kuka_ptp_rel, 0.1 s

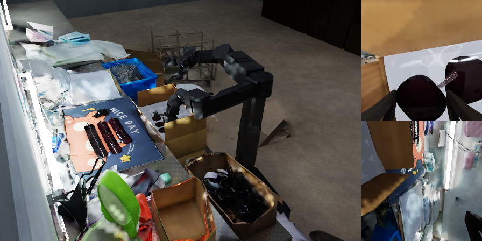R joints -49 62 34 -141 -27 31 80, 374 -238 237, 93 2 -37, 37 -1 93, 99. L joints 87 -11 -105 96 113 83 -45, 470 54 25, 28 19 -94, -4 -98 -21, 56. Camera 914 1482 1116, -28 -78 -56, -94 34 0

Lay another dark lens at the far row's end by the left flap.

R: GRIP(99.9)
L: PTP_REL {A1 -0.06, A2 0.03, A3 -0.08, A4 -0.19, A5 0.06, A6 -0.46, A7 -0.16}
L: GRIP(69.7)
